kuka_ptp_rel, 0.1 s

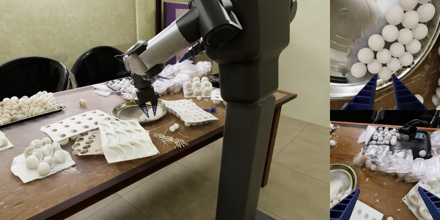R joints -12 -7 -7 -139 -13 86 -92, 446 -221 255, 83 11 -54, 14 -99 0, 103. L joints -57 30 -48 -65 65 83 84, 389 103 34, -10 -18 -98, -51 -83 20, 30. Camera -464 896 543, 64 -67 -38, -72 -69 0

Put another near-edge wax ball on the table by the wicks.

L: PTP_REL {A1 0.11, A2 -0.18, A3 -0.08, A4 0.30, A5 -0.12, A6 -0.33, A7 0.16}
L: GRIP(29.4)
